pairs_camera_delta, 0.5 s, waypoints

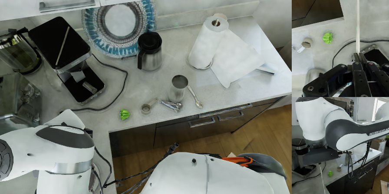R -223 119 653, 6 5 100, -100 -2 6, 5. Camera 930, -1 -46 -89

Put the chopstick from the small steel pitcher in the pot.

position x=-47 y=+55 z=+34 rotation rx=-5.7 ry=-0.1 rz=+5.7 grip=-5
